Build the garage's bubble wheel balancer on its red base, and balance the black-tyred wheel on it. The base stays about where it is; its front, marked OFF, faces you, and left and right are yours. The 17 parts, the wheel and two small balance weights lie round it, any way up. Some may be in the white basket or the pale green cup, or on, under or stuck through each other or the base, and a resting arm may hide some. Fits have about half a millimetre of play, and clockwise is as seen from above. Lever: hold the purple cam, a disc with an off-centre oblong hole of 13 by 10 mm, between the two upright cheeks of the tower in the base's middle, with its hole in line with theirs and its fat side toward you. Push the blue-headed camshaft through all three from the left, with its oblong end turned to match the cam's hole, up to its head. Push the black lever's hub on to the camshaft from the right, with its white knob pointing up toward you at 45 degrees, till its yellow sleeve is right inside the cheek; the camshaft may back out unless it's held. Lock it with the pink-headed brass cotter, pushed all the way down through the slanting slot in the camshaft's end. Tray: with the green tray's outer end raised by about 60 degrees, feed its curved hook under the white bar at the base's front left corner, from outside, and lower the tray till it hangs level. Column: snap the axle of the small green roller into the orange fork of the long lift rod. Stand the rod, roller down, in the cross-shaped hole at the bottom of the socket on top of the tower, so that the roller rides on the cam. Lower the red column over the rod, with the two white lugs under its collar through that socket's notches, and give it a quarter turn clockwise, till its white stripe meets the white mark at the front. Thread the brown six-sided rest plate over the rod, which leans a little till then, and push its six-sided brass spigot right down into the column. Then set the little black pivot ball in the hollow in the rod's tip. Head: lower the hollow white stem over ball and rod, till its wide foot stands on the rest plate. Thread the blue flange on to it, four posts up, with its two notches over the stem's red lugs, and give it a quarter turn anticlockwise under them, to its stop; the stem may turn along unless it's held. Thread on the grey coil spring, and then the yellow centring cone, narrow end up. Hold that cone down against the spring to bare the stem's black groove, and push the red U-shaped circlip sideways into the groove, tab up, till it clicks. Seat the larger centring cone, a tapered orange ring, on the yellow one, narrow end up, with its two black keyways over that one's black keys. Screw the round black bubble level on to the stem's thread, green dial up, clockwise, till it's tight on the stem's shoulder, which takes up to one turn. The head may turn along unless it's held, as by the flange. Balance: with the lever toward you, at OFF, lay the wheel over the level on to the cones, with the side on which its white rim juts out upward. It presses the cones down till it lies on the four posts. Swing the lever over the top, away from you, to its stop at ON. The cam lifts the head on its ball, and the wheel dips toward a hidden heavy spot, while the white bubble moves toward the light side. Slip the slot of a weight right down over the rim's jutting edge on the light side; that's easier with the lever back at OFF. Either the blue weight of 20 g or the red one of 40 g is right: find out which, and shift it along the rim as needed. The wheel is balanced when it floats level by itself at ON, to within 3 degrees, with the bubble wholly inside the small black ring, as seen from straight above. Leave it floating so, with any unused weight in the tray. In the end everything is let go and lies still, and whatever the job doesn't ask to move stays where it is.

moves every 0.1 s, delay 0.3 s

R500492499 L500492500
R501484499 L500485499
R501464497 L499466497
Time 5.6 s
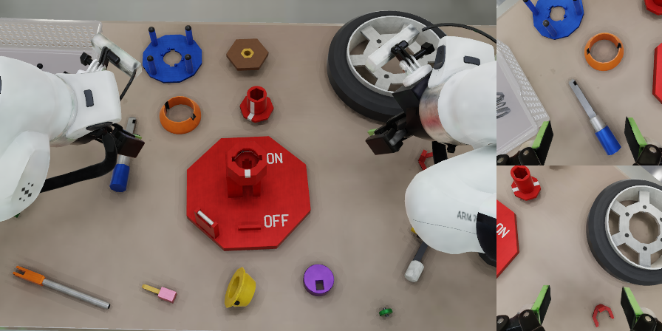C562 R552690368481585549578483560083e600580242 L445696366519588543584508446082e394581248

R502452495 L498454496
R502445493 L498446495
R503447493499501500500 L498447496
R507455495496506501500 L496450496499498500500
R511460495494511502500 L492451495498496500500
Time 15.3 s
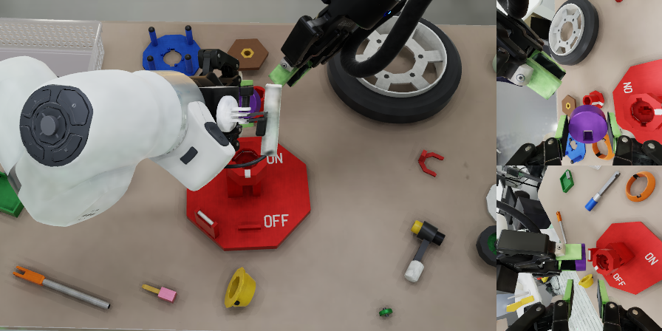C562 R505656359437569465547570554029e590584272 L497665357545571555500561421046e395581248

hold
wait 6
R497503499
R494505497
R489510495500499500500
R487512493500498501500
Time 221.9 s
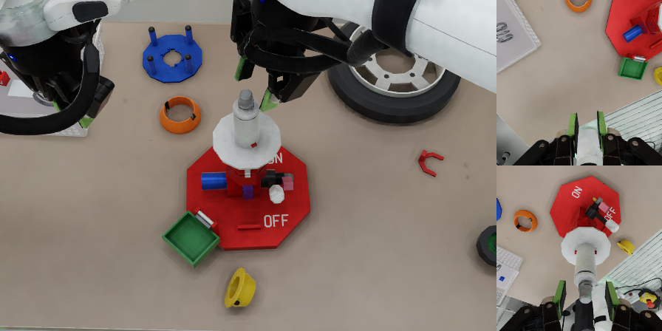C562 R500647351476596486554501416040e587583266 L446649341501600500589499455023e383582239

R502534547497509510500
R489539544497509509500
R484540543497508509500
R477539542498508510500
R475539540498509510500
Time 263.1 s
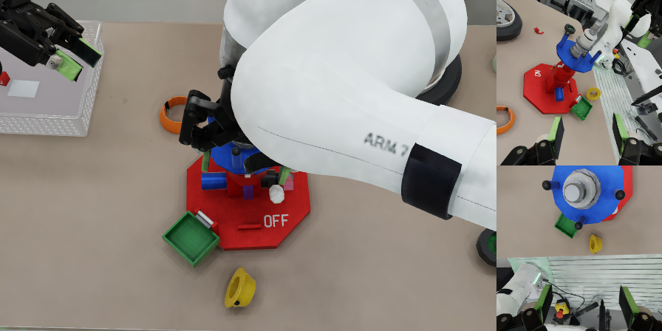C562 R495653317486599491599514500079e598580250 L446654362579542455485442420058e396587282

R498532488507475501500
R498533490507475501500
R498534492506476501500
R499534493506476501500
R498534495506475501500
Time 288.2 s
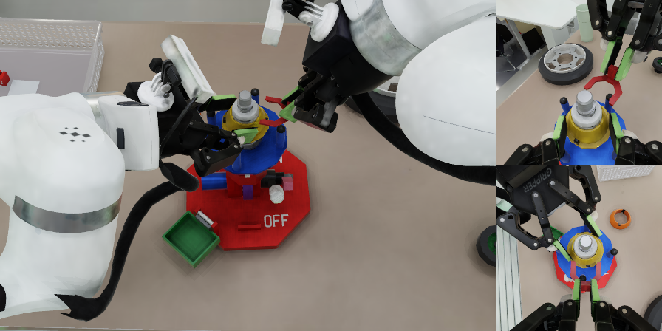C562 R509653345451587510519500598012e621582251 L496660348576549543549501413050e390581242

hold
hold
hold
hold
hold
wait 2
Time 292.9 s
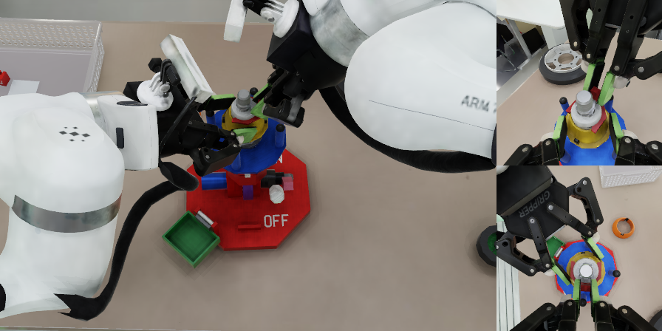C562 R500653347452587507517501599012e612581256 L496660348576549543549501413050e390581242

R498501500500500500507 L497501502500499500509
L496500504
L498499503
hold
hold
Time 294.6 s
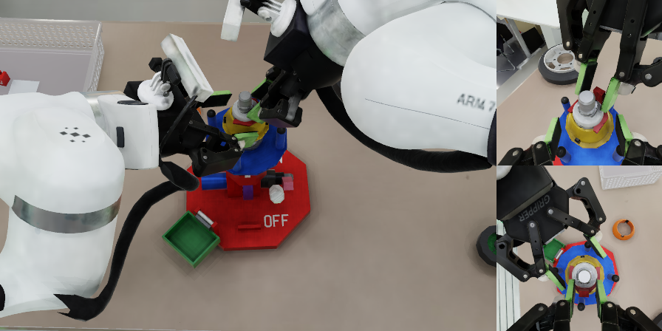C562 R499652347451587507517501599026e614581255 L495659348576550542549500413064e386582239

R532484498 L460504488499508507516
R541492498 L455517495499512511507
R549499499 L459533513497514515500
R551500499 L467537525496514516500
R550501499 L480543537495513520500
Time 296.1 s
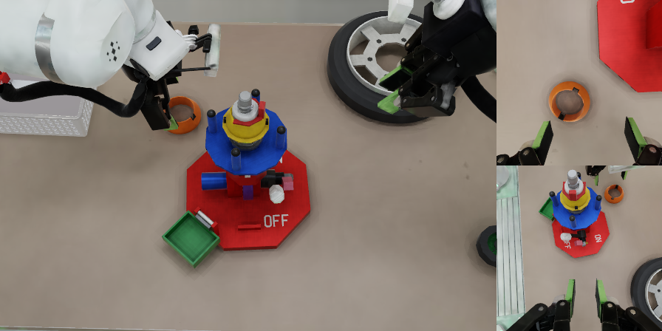C562 R538646346451587507517501599026e637589241 L466702382511599500504500400082e410588280

L501499502
L503498500
L503499499
L503499500
L503499500
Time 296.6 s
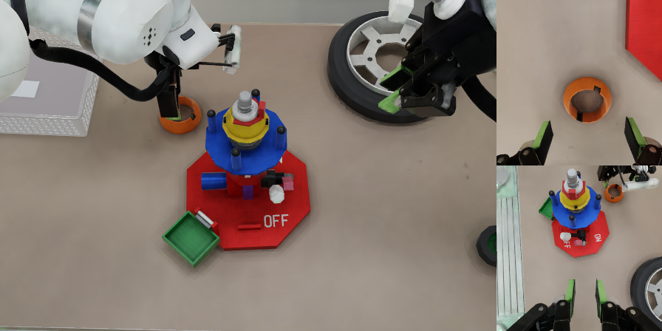C562 R538646346451587507517501599026e637589241 L465706386500600498503498400082e415593289

L502499500
hold
hold
hold
hold
L500504500
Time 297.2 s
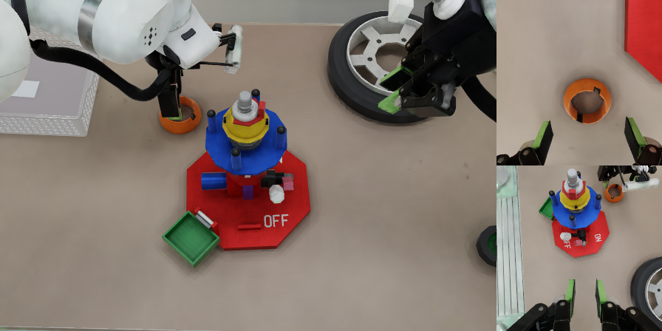C562 R538646346451587507517501599026e637589241 L466705386501600499503499400082e416593289

L500509500
L501519500
L502525501
L502524501501500499500
L501518501
L500510500
L500506500
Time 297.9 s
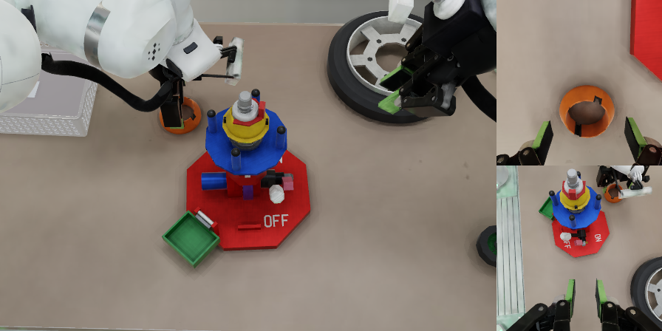C562 R538646346451587507517501599026e637589241 L466715386501600499503499400082e417595291

L501503501
hold
L500501501500500500460
L500501501500500500460
L500501501500500500460
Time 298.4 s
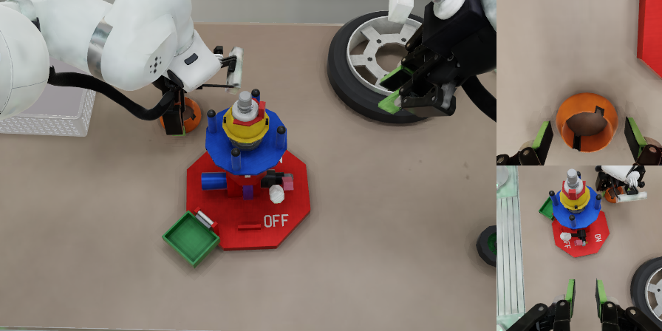C562 R538646346451587507517501599026e637589241 L466717386501600499503499400082e418596292

L500501500500500500460
L500501500500500500460
L500501500500500500460
hold
hold
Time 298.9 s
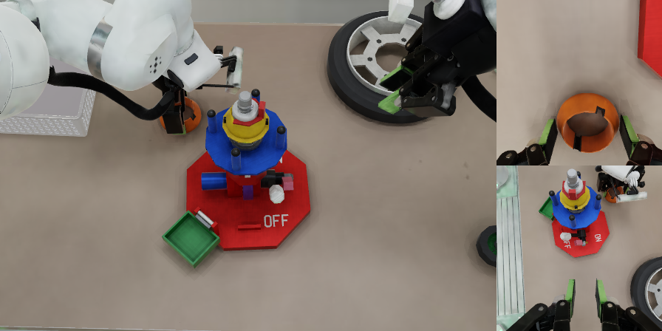C562 R538646346451587507517501599026e637589241 L466717386502600500503499400073e418596292

R504505498501496498540 L500496500
R509509496502493497540 L500490500
R520520491503487495540 L501472500500499500490
R528528486504481494540 L500456498499497500490
R533534484504478493536 L501442495499494500490
R533533485505477492528 L503439494500493501490
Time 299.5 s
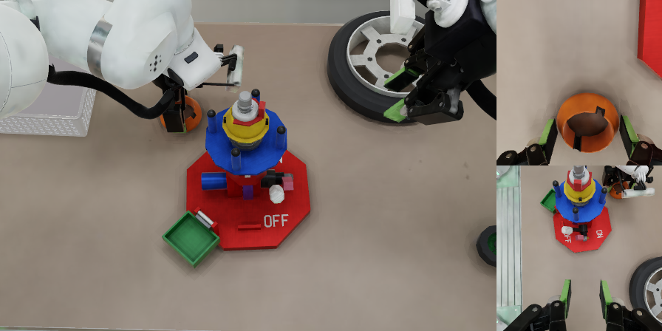C562 R542650344455589504505498600044e639590241 L467714386502600500503500400073e417595291

R533534485505477492520 L506437491500492501490
R533533485505477492512 L506436490500492501490
R534534485505477492500 L507437488500492500490
R534533485505478492500 L508438486500491501490
R533534485505478492500 L513441481499491501490
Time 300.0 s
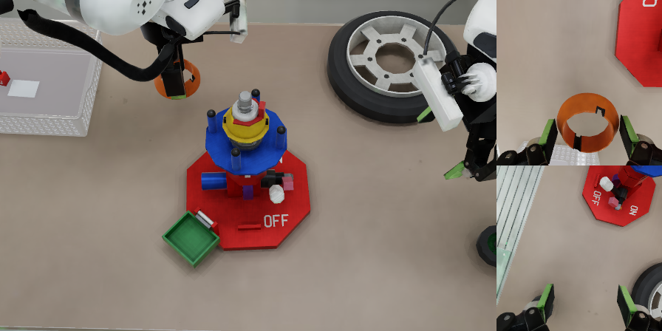C562 R562670335471596495457492590080e647595238 L469679383502600500517500402073e412588281

R534534485505478493500 L515441479500492501490
R534534485506477492500 L518447473500492501490
R534534485506477492500e507512477 L521450468500491501490
R532533485505478492500e505512476 L528462461500491501490
R531531486505479493500 L531472458500492500490
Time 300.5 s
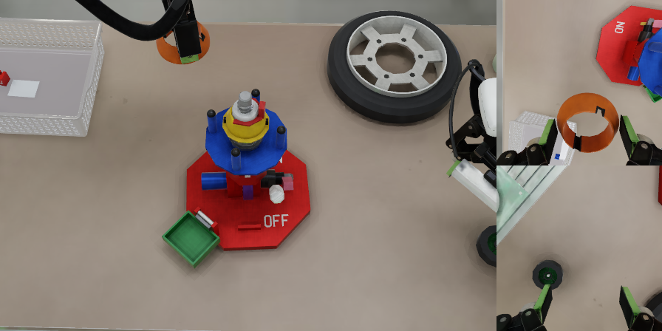C562 R578686328488599495425494566080e652601232 L476652374502600501531500405073e410586274

R522522490504485496500 L532492455500492500490
R514515493503491498500 L531504456500492500490
R506506498501496499500 L521512469500494501490
R501502500 L513510482501496500490
L502503494
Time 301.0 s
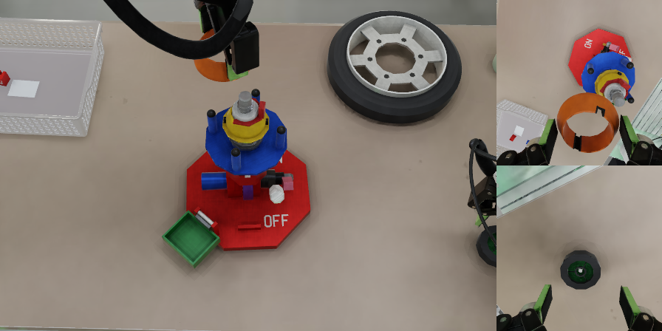C562 R592699322500600500408500538080e655606223 L494643351501600500546500411073e410584268

L499499496
L498496498
L499497498
L499498498
L499498499
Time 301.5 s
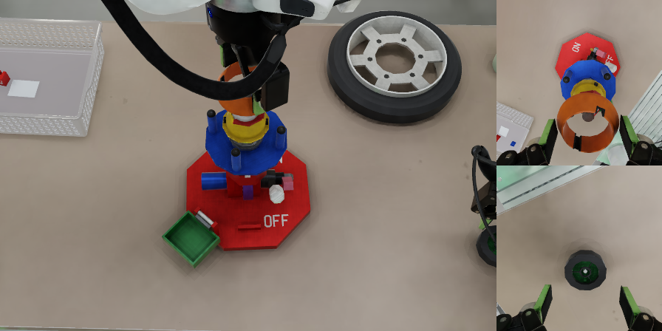C562 R592699322500600500408500538080e655607222 L497645348501600501548501412073e410583265

hold
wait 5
L500504499
L500508499
L501511499500501500490
L501510500
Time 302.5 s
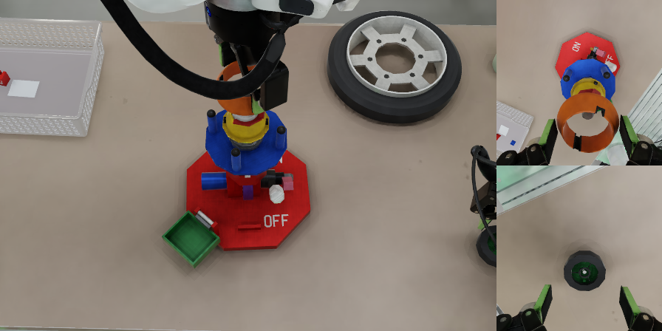C562 R592699322500600500408500538080e655607222 L496644348501600501548501412073e410583265

L501508500500502500490
L500506501
L500506501
L501507501
L501507501
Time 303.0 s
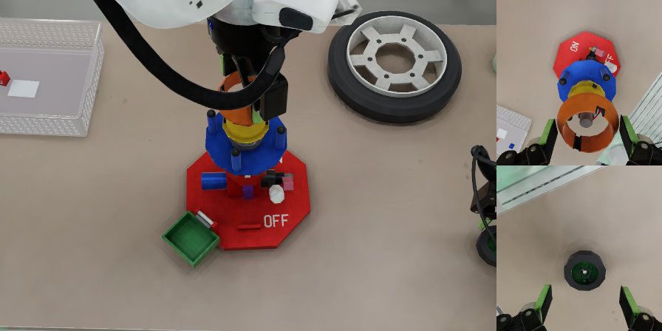C562 R592699322500600500408500538080e655607222 L496649347500600501547501412073e410583265

L501505501
L500504501
L500503501
L500502501
hold
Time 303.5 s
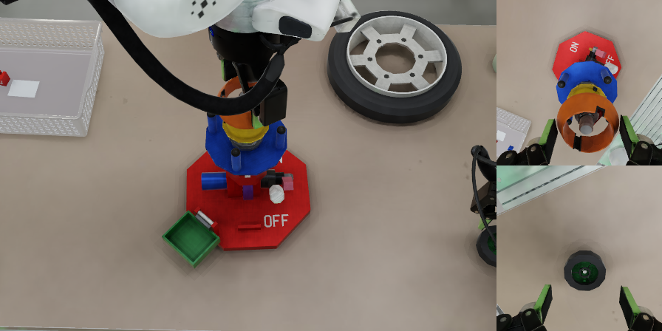C562 R592699322500600500408500538080e655607222 L497651347500600501547501412073e410583265

hold
L500505500
L500509500
L500515500
L500516500
L499514500
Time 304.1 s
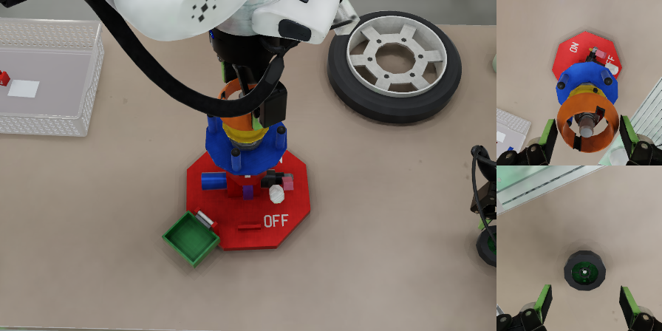C562 R592699322500600500408500538080e655607222 L497653347500600501547501412073e410583265

L499511501
L499507501
L500507500
L500506500
L500505500
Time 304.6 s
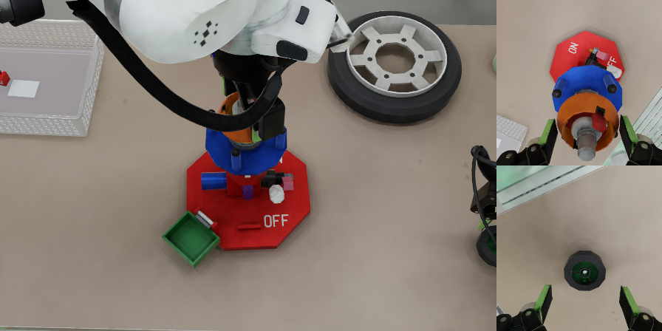C562 R592699322500600500408500538080e655607222 L496660348501600501547501412073e410583265

L500502500
hold
hold
hold
L500500500500500500514
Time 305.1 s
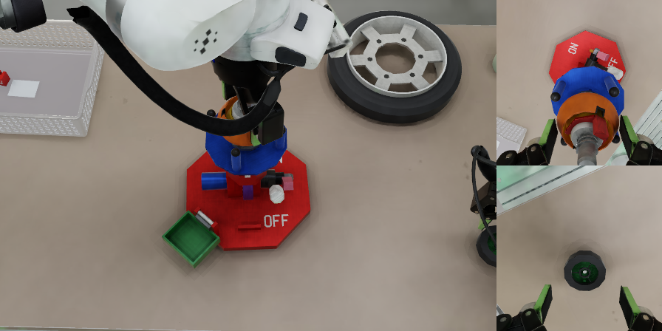C562 R592699322500600500408500538080e655607222 L496661347501600501547501412073e410583265

L500500500500500500510
L500500500500500500510
L500500500500500500506
hold
hold
hold
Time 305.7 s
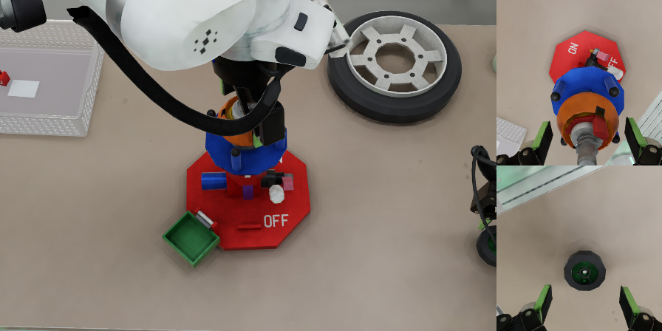C562 R592699322500600500408500538080e654606222 L496661347501600501547501412082e410583265

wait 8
R500505500
R500510500
R500519500
R501524501
R501523501
R500519502
R500512502
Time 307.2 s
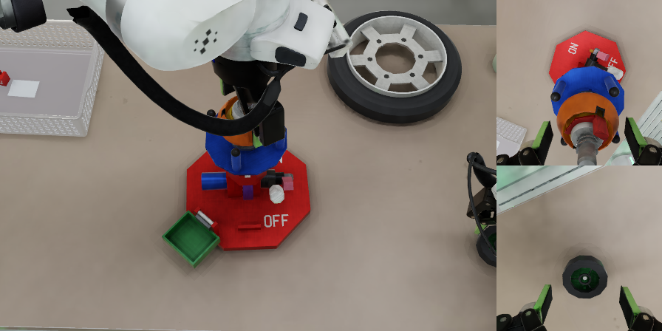C562 R592707321500600500408500538080e653604224 L496661347501600501547501412082e410583265

R500508501
R500503501500500500460e507504506
R499502501500500500460e509506505
R499500500500500500460
R500499501500500500460
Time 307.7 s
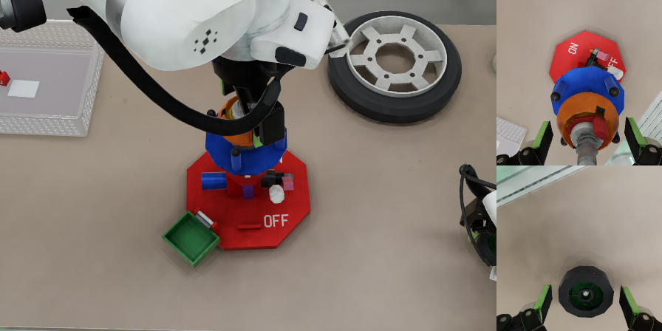C562 R592712322500600500408500538078e652602227 L496661347501600501547501412082e410583265

R501500501500500500460
R500500501500500500460
R500500500500500500460
hold
hold
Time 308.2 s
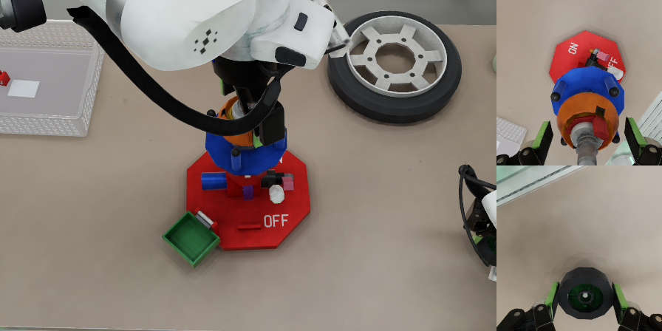C562 R592712322500600500408500538063e653603228 L496661347501600501547501412082e410583265

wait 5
R500495500 L500495500
R500490500 L500490500
R498474500 L500477499
R497462500 L499468499
R493449500499502500490 L496466500500501497460
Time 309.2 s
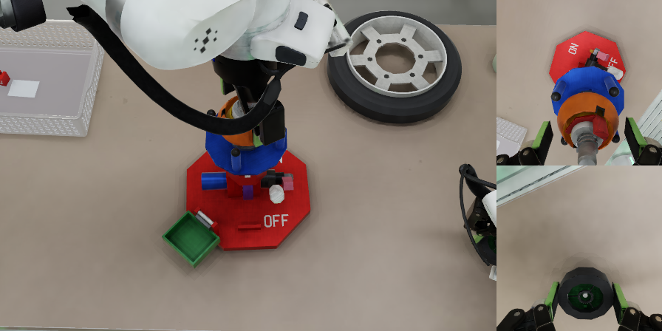C562 R592709322500600500408500538063e655605226 L496659348501600501547501412082e409583264

R489445501499503500490 L494471501500503494460
R481442503499503499490 L486486503501508487460
R478443504 L481494505502512482460
R473446505499503499490 L475503505502513479463
R471448507499504500490 L477503505502514478473
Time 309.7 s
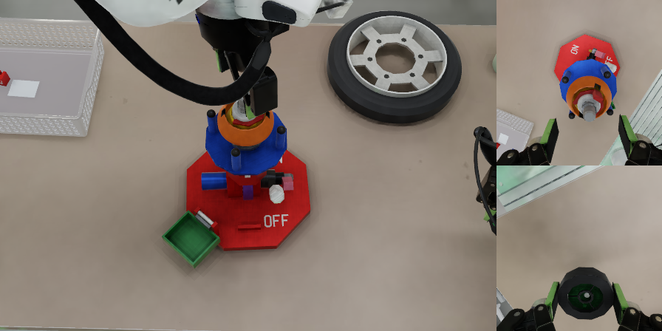C562 R586682324500600500409500542063e656606227 L493645349514599502538496408057e403582259

R465452508 L480503505502514477481
R461455509499502500490 L478504506502514477491
R455461510500503499490 L478505505502514477500
R452464511500503499490e460470522 L481506505502514478500
R449470512499503500490e456472521 L482509505502514478500
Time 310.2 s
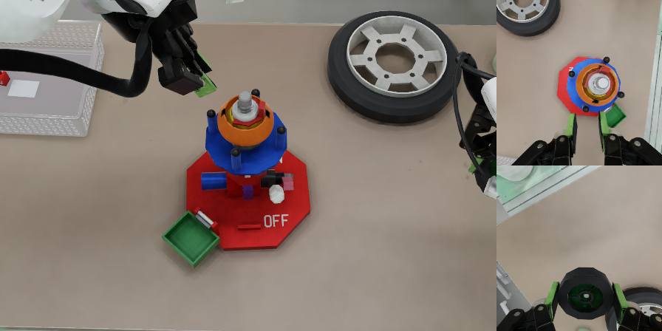C562 R571658328499600500411499546063e648598236 L481646352548588498513490401025e391581251

R448473513499503500490 L482510504502514477500
R445479514499503500490 L485514504502513478500
R443483513499503500490 L488516504502513479500
R442488515499503500490 L495512503501510485500
R441490516500503500490 L497508503500506490500
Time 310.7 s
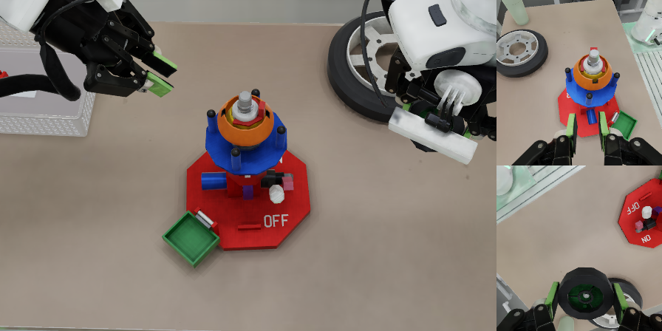C562 R544643334500600501414499551063e628586248 L471651354577562485484495401026e386581253

R440495516500503500490 L501501501501503496500
R441498515
R443500515499502500490
R444501515499503500490
R460501510
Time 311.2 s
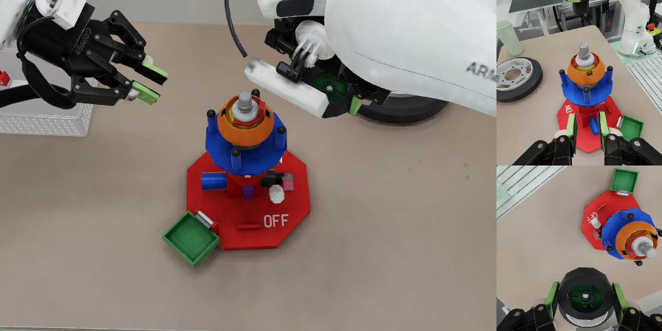C562 R514639342500600501417499556063e602581258 L469654355584550477473500404026e388581260

R474502507
R491500502
R497501501
R499503500
R499503500
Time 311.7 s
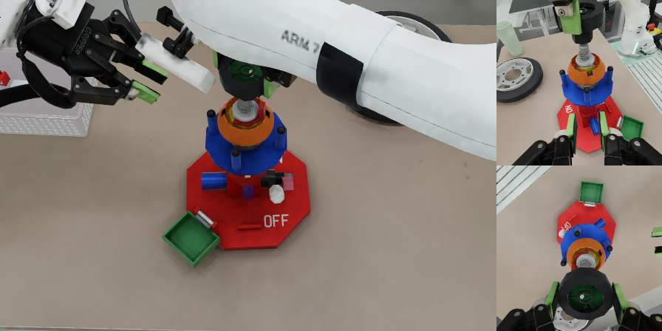C562 R496639347500600500419500558063e582583264 L469654355584549477473500404026e388581260

R499503500
R499502500
R498502500
hold
hold
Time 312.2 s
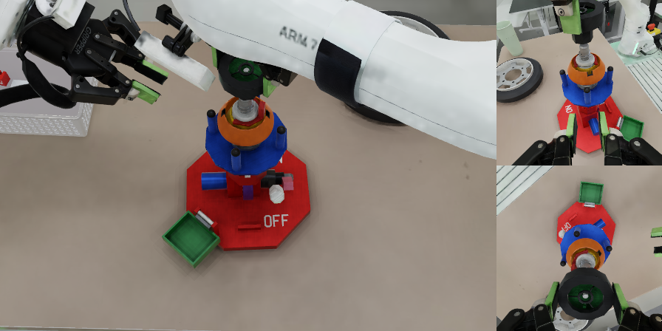C562 R496639347500600500419500558063e582583264 L469654355584549477473500404026e388581260

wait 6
R500501500
hold
R500504500
R500506500
R500506500
R500505500
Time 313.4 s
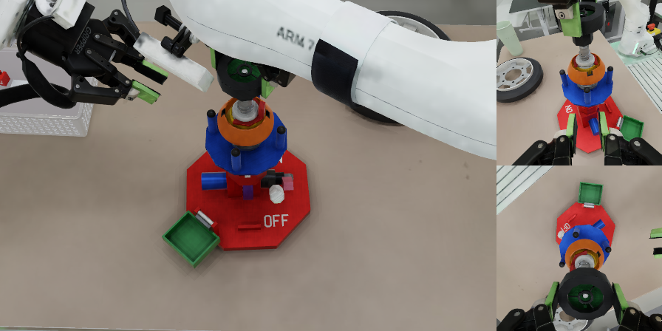C562 R496640347500600500419500558063e582583264 L469654355584549477473500404026e388581260

R500504499
R500505499
R501504499
R501503500
hold
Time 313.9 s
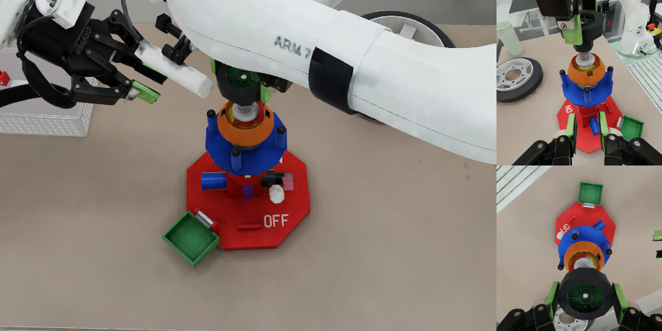C562 R495643347500600500419500558063e582583264 L469654355584549477473500404026e388581260

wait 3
R500502500
R500504500
R500506500
R500507500
R500506500
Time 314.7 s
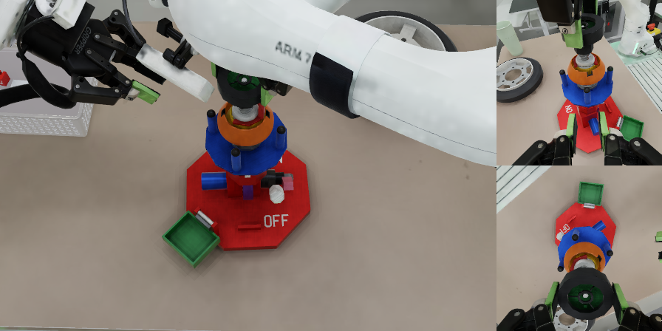C562 R496644347500600500419500558063e582583264 L469654355584549477473500404026e388581260

R500505500
R500504500
R500503500
R499503500
R499503500
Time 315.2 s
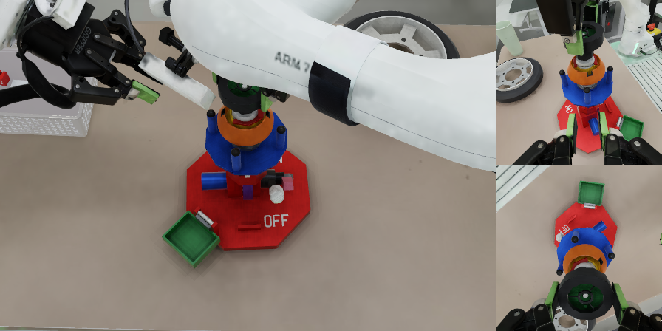C562 R496647347500600500419500558063e582583264 L469654355584549477473500404026e388581260

R499503500
R499503500
R499503500
R500503500
R500503500
R500503500
R499503500
R499503500
R500503500
R500503500
R500503500
R500503500500509500490
R500503500500516500490
R500503500500528500490
R499503500500540500490
R500503500500543500490
R500503500499543499490
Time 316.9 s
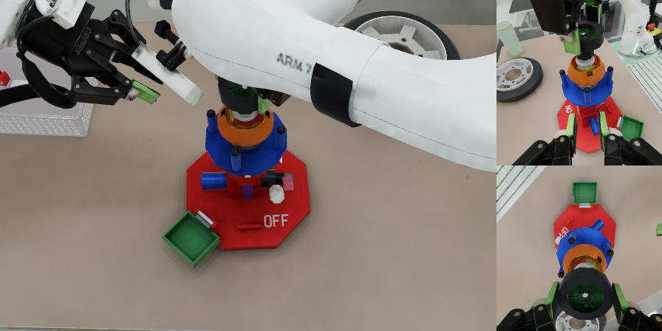C562 R495646347499600500443499582063e583583264 L469654355584550477473500404026e388581260

R500503500499543499490
R500502499499543499490
R500502499499543500490
R500502499499543500490
R500502499499543500490
